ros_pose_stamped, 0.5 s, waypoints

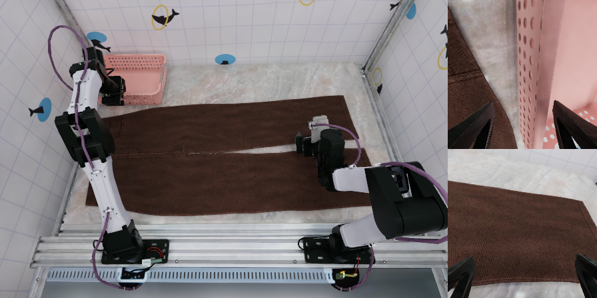R 377 -276 70, 90 -3 -43, 6 -98 20, 93. L 551 427 76, 38 -2 -92, 92 -2 38, 53. Camera -116 1 845, 49 4 -87, 0 -100 -4
right_pose: {position: {x: 0.3774, y: -0.2763, z: 0.0697}, orientation: {x: 0.843, y: 0.081, z: 0.528, w: 0.068}}
right_gripper: {position: 0.0928}
left_pose: {position: {x: 0.5508, y: 0.4267, z: 0.0765}, orientation: {x: 0.701, y: 0.686, z: 0.133, w: 0.144}}
left_gripper: {position: 0.0534}

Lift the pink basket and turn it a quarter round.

right_pose: {position: {x: 0.3775, y: -0.2763, z: 0.0698}, orientation: {x: 0.843, y: 0.081, z: 0.528, w: 0.068}}
left_pose: {position: {x: 0.5726, y: 0.4275, z: 0.0525}, orientation: {x: 0.701, y: 0.680, z: 0.150, w: 0.157}}
left_gripper: {position: 0.0087}
